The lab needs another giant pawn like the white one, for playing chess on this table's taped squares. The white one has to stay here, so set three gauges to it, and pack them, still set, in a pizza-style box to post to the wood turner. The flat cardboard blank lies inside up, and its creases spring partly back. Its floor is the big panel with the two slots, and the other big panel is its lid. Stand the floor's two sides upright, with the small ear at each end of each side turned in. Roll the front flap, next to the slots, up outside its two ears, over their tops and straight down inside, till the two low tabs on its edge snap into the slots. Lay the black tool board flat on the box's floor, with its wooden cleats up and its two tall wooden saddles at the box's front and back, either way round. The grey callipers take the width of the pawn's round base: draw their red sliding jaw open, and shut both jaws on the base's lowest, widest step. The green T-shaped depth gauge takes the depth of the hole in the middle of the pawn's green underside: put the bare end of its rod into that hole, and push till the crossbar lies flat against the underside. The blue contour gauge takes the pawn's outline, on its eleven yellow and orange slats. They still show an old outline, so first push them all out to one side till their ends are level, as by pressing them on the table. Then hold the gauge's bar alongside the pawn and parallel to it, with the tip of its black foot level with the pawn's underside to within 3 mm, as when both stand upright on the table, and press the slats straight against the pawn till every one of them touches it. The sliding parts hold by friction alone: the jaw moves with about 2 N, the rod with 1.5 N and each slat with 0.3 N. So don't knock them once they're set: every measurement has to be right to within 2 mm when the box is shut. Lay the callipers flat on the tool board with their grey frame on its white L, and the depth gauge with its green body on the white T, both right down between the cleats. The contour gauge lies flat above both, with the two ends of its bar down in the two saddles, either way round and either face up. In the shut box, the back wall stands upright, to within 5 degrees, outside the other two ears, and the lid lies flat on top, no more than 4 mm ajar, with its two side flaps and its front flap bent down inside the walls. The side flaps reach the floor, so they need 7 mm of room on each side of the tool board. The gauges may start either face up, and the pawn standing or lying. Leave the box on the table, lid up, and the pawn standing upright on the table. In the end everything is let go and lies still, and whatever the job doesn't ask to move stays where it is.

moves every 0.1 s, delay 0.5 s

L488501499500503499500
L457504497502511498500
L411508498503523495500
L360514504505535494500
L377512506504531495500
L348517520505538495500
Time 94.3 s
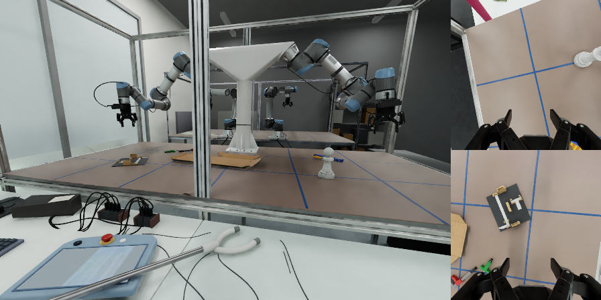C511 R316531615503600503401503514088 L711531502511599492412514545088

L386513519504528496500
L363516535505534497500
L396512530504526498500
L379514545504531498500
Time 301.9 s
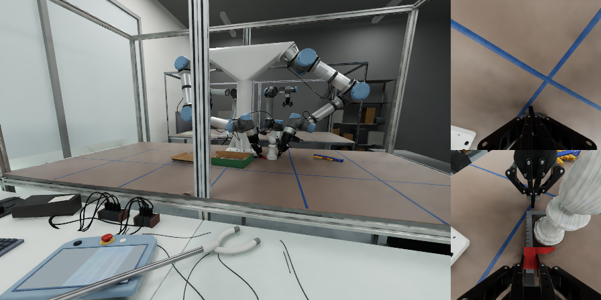C511 R564583598536593510526500404026 L601583605464593490527500404000

L498500499
L498500499
L497500499
L497500499
L497500499
L497500499
L497500500
L497500500
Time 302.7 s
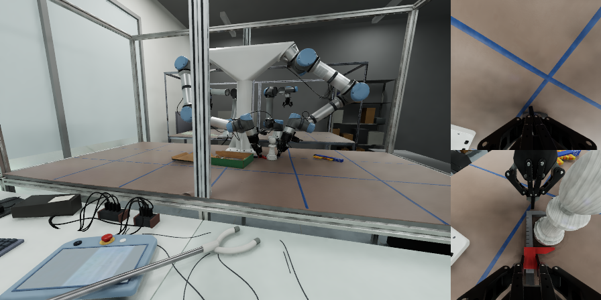C511 R564583598536593510526500404026 L600583605463592490527500404000

L497500500
L497500499
L498500499
L497500499
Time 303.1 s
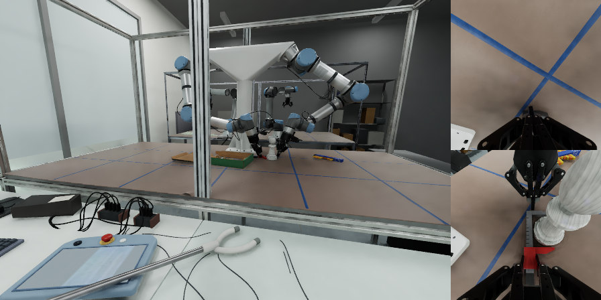C511 R564583598536593510526500404026 L599583605463592490527500404000

L497500499
L497500499
L497500499
L497500499
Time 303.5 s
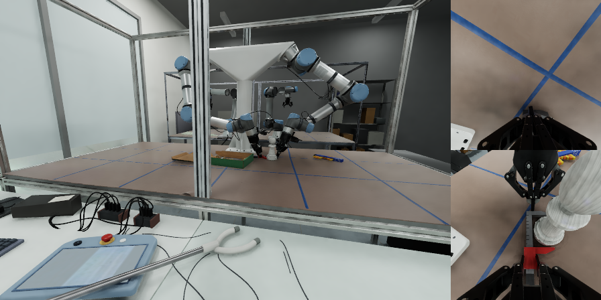C511 R564583598536593510526500404026 L598583605463593490527500404000

L497500499
L497500499
L497500499
L497500500
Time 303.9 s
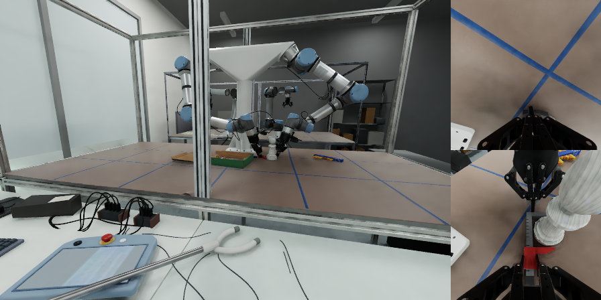C511 R564583598536593510526500404026 L597583604463593490527500404000

L497500500
L497499500
L497499499
L497499499
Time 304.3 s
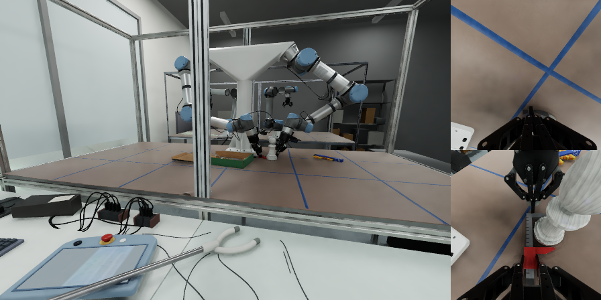C511 R564583598536593510526500404026 L596583604463593490527500404000

L497499499
L497499499
L500500500
hold
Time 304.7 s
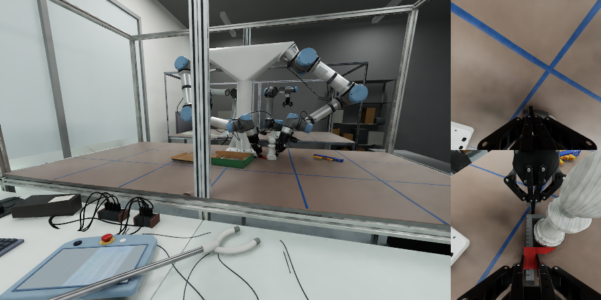C511 R564583598536593510526500404026 L596583604464593490527500404000

hold
hold
L509492502
L516485504
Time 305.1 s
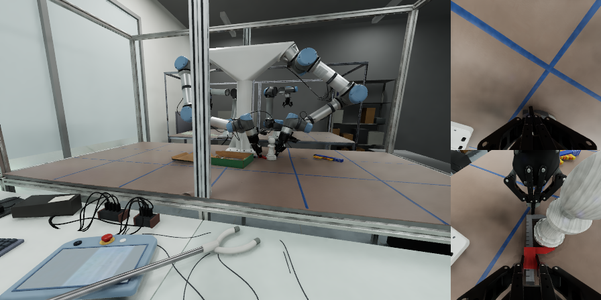C511 R564583598536593510526500404026 L595583604464593490527500404000

L525469507
L531457509
L525462508
L518471506
L511483504
L506491502
L504496501
